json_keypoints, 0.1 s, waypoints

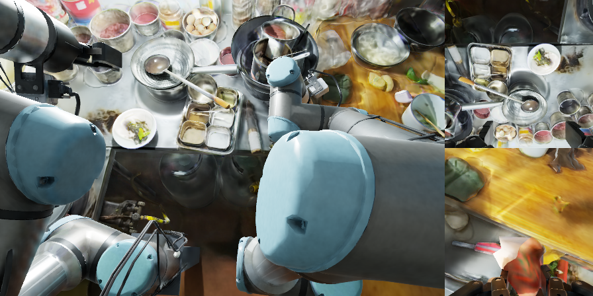R 448 -251 245, 3 -47 -88, -92 -36 16, 41. L 373 281 600, 46 0 -89, 1 100 1, 87. Camera 48 16 988, 38 2 -93, 3 -100 -1
{"right": {"points": [444.2, -194.8, 350.9, 475.9, -240.1, 240.2, 420.3, -262.0, 249.8]}, "left": {"points": [316.7, 280.8, 705.9, 373.1, 334.7, 600.2, 371.9, 227.6, 599.2]}}

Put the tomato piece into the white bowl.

{"right": {"points": [400.7, -81.2, 346.8, 431.2, -127.2, 236.2, 376.5, -148.0, 245.7]}}
